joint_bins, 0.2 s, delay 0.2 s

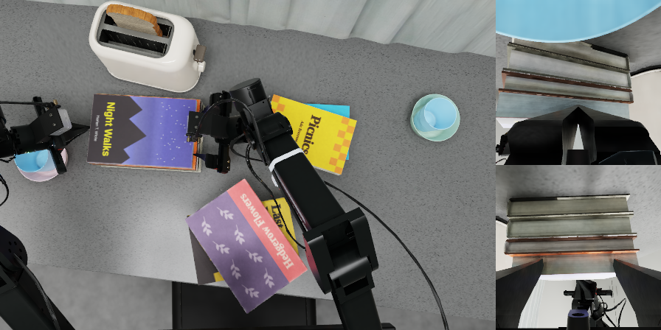R joints 24 145 110 -28 -41 -52, 463 79 97, 2 74 -67, -100 7 4, 83. L joints 26 149 116 -61 54 98, 480 334 95, 29 -74 -61, 93 36 0, 0. Camera 310 -9 961, 10 -2 -99, -1 -100 2

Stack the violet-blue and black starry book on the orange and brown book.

124 125 121 127 131 126 255 133 132 138 122 125 133 0
